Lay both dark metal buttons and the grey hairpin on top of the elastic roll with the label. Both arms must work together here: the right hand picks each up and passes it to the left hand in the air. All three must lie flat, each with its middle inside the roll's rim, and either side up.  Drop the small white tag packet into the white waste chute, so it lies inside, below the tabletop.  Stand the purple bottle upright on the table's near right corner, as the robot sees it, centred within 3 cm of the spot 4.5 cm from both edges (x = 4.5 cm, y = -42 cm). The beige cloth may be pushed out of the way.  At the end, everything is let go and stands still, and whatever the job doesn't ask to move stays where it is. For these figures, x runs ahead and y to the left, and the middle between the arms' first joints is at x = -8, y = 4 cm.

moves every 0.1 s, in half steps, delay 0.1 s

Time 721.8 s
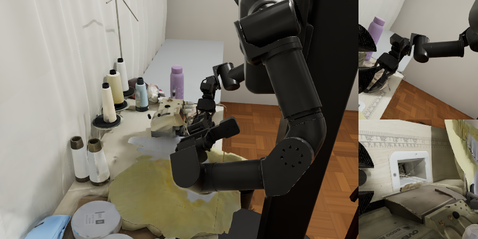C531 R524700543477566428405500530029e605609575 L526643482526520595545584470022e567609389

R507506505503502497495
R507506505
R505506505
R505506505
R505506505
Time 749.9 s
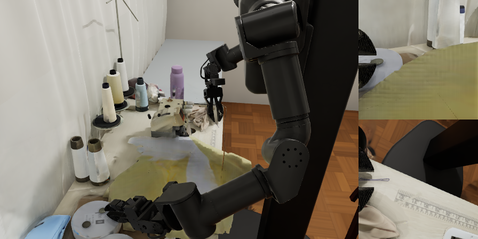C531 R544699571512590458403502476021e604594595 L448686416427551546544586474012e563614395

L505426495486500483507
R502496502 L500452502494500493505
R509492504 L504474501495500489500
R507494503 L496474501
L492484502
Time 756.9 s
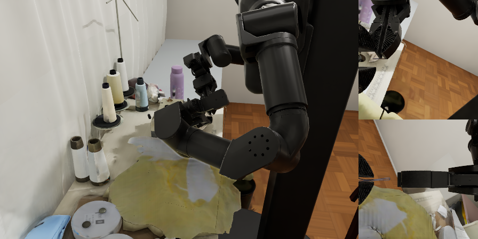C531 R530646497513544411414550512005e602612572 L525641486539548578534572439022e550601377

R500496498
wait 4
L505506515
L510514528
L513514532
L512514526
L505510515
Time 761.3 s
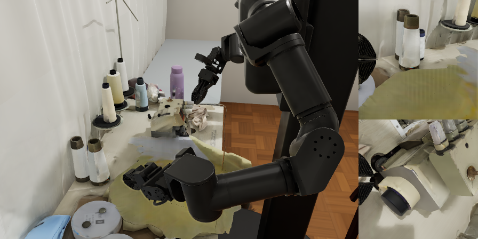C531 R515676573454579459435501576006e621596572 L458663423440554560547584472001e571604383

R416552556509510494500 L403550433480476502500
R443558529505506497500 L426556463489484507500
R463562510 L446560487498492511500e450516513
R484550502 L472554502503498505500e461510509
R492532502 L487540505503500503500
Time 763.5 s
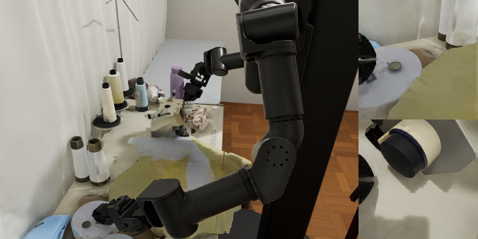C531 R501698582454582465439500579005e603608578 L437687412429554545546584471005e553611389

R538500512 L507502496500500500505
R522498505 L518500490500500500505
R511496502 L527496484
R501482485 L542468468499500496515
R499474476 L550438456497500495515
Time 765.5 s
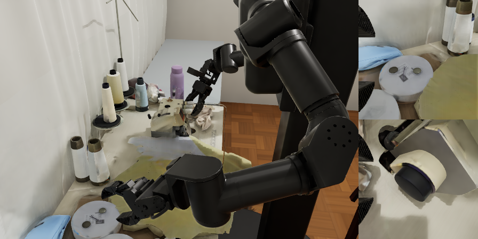C531 R511693578455582466440500580051e613603574 L455659395434564541554577467063e574595376

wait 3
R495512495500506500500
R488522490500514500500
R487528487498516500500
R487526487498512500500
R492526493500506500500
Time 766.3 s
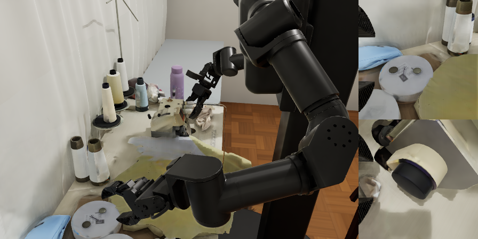C531 R509697577452582470448500585051e612606571 L455659395434564541554577467063e574595376

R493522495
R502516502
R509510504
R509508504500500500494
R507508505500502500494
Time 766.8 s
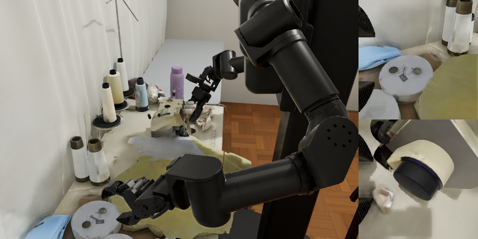C531 R509700576451582470448500585051e611607570 L455659395434564541554577467063e574595376

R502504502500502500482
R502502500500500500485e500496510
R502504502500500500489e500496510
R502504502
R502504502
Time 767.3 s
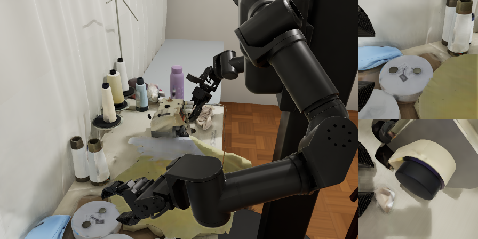C531 R510700577451582470448500585034e612606571 L455659395434564541554577467063e574595376

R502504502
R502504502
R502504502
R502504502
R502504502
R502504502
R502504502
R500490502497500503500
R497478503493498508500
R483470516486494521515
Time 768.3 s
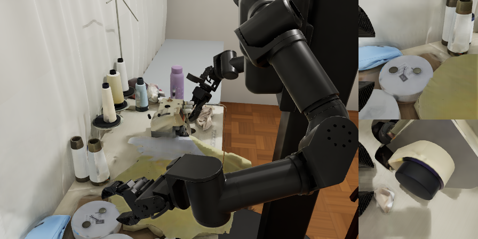C531 R509699576450581469448501585033e611606571 L455659395434564541554577467063e574595376

R474468528482490529515
R475480543483492526520
R470484540485492526512
R481494527491496514508
R491498516
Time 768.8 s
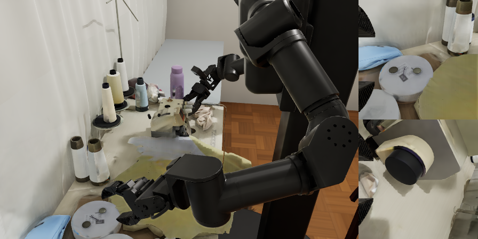C531 R504694582437562453441501581055e607607575 L455659395434564541554577467063e574595376

R493496504
R495496503
R495496503
R496496501
R498496500
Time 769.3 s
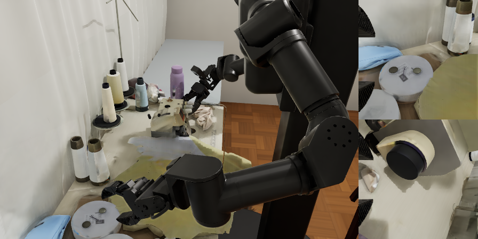C531 R503694583437562453441501581056e605608576 L455659395434564541554577467063e574595376

hold
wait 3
R492508493
R483516489
R480520486
R480520486
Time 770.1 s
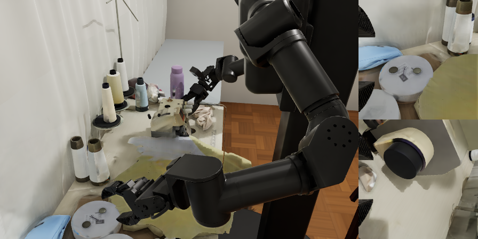C531 R501695581437562453441500581056e603609576 L455659395434564541554577467063e574595376

R483520487
R485518489
R488516490
R488516490
R492512493500502500492
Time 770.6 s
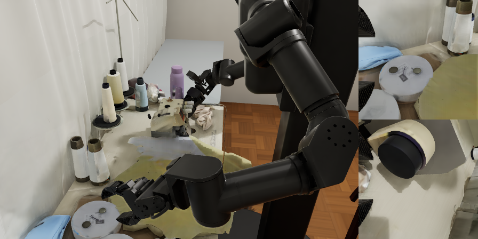C531 R498699579437562453441500581056e600611575 L455659395434564541554577467063e574595376

R497510497500502500492
R502508500500500500479
R500506500500500500483
R502504500500500498488
R504504499500500498492
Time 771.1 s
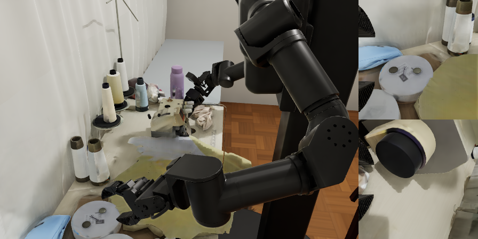C531 R496700579436561454441500581042e599612574 L455659395434564541554577467063e574595376

R504504499500500498492
R504504499500500498492
R504504499
R504504499
R504504499
R504504499
R504504499
R504504499
R512494508
R521484514
R532466526
R536452533
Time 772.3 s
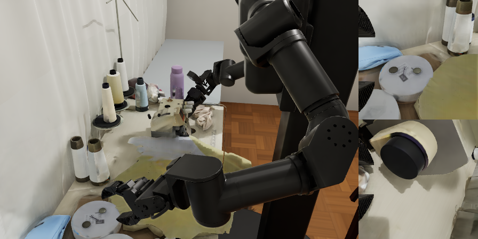C531 R500697580437562453441501581042e602610575 L455659395434564541554577467063e574595376

R542448534
R542450532
R547458491502504500490
R550466456503506497490
R559474415503508495490
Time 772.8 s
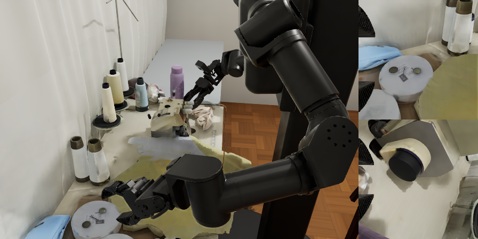C531 R510687583436563455443500582041e613603574 L455659395434564541554577467063e574595376

R558474403505510495490
R555478389503510493490
R550480386501510494490
R533494380501512494490e546448465
R520510377501512494490e531462481
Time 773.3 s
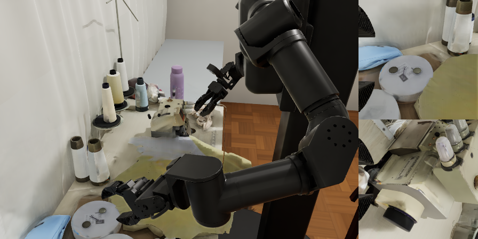C531 R522683559436568465451499587041e630593557 L455659395434564541554577467063e574595376

R513516366500508492490
R507518367500510492490
R489518379499508496490e493514479
R476524395e480528502
R467528409
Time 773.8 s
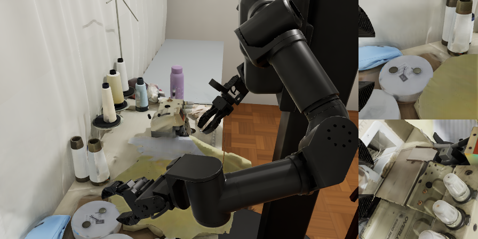C531 R523690528437573472459500591041e632591551 L455659395434564541554577467063e574595376

R465532418
R474528446e468538513
R485526471e473528537
R496518491500498500514
R497508495500500500506
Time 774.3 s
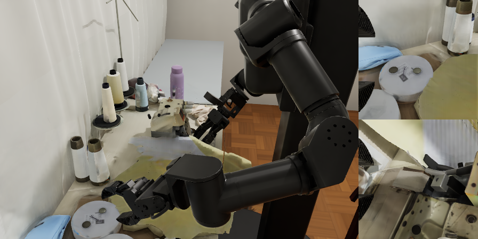C531 R519696517437572472459500591042e626598553 L455659395434564541554577467063e574595376

R496500501500500500510e490504531
R498498500500500500505e490504537
R507472515
R519444522499500504500
R532428552
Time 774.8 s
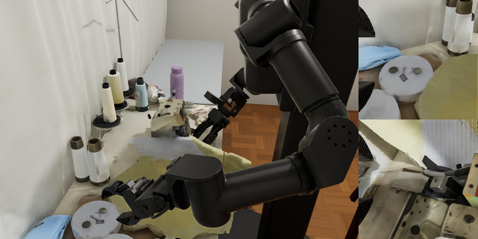C531 R520693518437572471459500591052e627596558 L455659395434564541554577467063e574595376

R540420567498502502500
R526430599499502504500
R519448621499504504500
R509456639499506506500
R504458638499504506500
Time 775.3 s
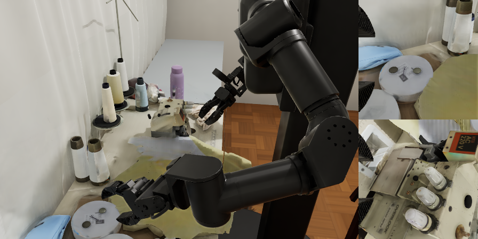C531 R526677539433568471461501592052e635580567 L455659395434564541554577467063e574595376

R497456642500506508520
R488450640500508510520
R482448639499508513536
R477444636497508513526
R472448640499510513529
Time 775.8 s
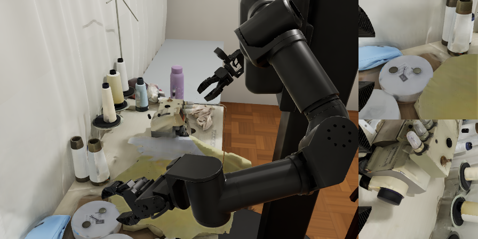C531 R524664572426561472465502594081e636572573 L455659395434564541554577467063e574595376

R465450637499510515518e484524518
R454460635499510513511e473538526
R445466637499512513500
R437480612498510511500
R433492587500510508500
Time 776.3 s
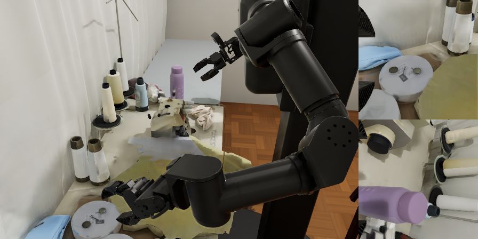C531 R516655604418553476473501596105e631577579 L455659395434564541554577467063e574595376

R440504542499504504500
R446512508
R466508495
R483500498
R490498502
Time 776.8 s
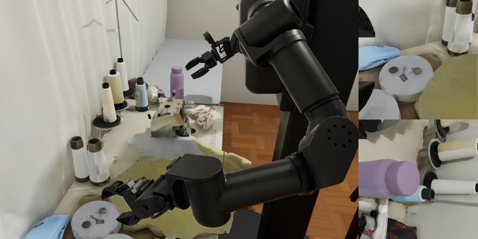C531 R507656611417551478475500597105e624583585 L455659395434564541554577467063e574595376

R490498502
R490498502
R490498502
R494498501
hold
hold
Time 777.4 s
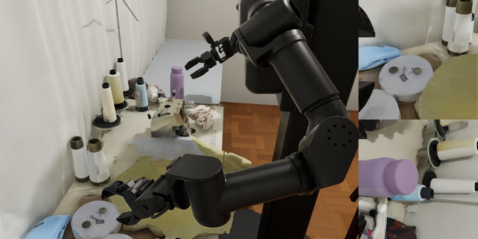C531 R506656611416551478475500597105e623584585 L455659395434564541554577467063e574595376

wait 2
R487508495
R473516490
R455526483500500500494
R445532482500500500494
R442532480500500502484
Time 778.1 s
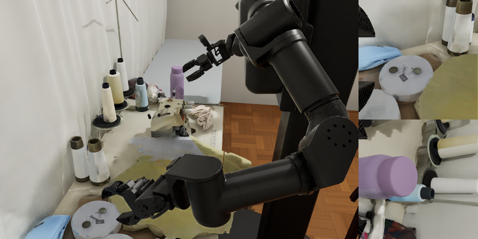C531 R499660610416551479476501597103e620587587 L455659395434564541554577467063e574595376

R447530483500500502487
R465520489500498500468
R478510495500498500474
R492504500500500500470
R500502498500500500482
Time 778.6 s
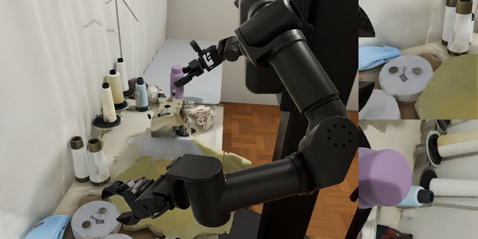C531 R490665607416550479475500597071e613592589 L455659395434564541554577467063e574595376

R502502500500500500485
R502502502500500500486
R502502502500500500486
R502498500
R502494500
R508468500
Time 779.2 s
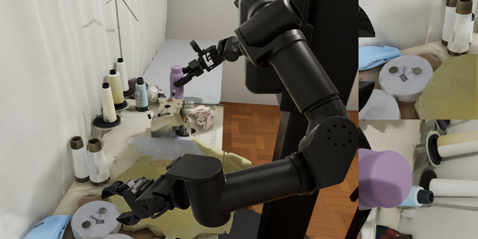C531 R490665607416550478475500597069e614592589 L455659395434564541554577467063e574595376

R512442499
R514424499
R520424498e538470485
R556450494500496502490e548470469
R584468491500492502490
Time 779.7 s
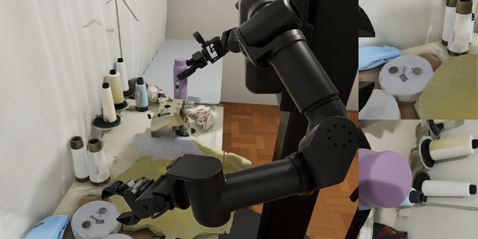C531 R496653606417551478475501597069e621585587 L455659395434564541554577467063e574595376

R605488495502492500490
R607490494502490502490
R611494494500490502490
R614496497500492500490
R610496498500494500490e531480448
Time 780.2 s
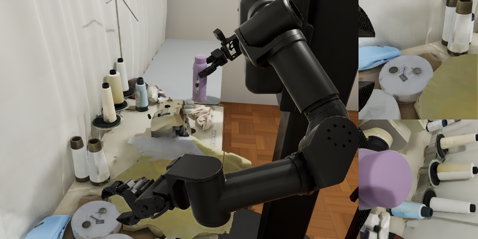C531 R525651603419550470466501594069e633577576 L455659395434564541554577467063e574595376

R606498499502494500490e526486453
R578520499
R553540500
R524550497
R506550499
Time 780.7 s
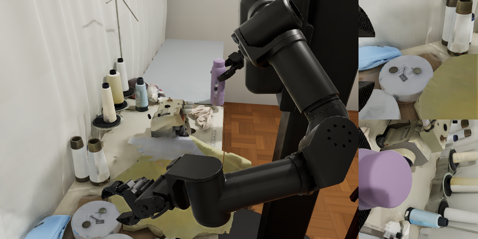C531 R543657602420551468463501593069e636577568 L455659395434564541554577467063e574595376

R496538499
R496526499
R494514501e489510515
R494506501e493502516
hold
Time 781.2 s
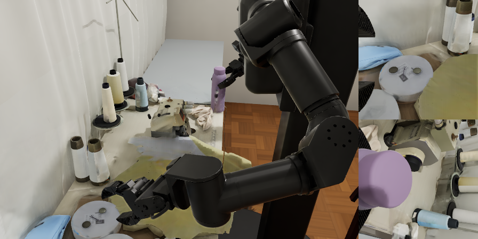C531 R543665602420551468463500593069e633582569 L455659395434564541554577467063e574595376

hold
hold
hold
R500502498500498500521
R500502498500498500521
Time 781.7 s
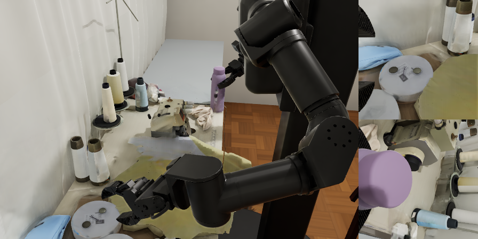C531 R543665602420551468463500593071e633582570 L455659395434564541554577467063e574595376

R500500500500498500518
R500498500500498500507
hold
hold
hold
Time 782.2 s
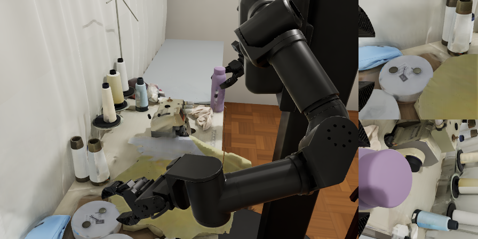C531 R543665602420551467462500593089e633582570 L455659395434564541554577467063e574595376

hold
R502498502500500500512
R502498502500500500512
R520490508500500500513
R536480513500500500507
R554466523
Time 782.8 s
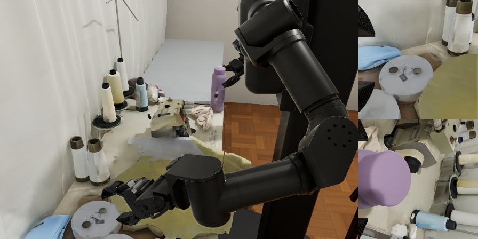C531 R545663603420550467462500592102e633581570 L455659395434564541554577467063e574595376

R565454526
R565454526
R559458524
R534476513
R513494505
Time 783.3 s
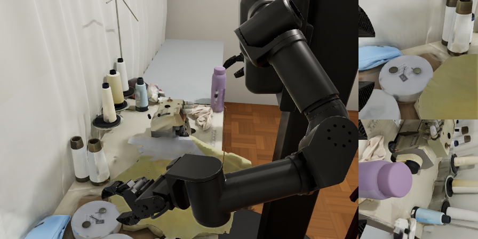C531 R558653608420550467462500592104e637574569 L455659395434564541554577467063e574595376

hold
hold
hold
hold
hold
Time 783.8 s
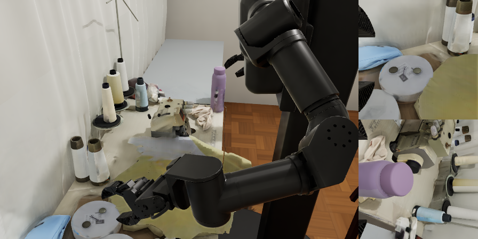C531 R559653609420550467462500593104e637573569 L455659395434564541554577467063e574595376

hold
hold
hold
hold
hold
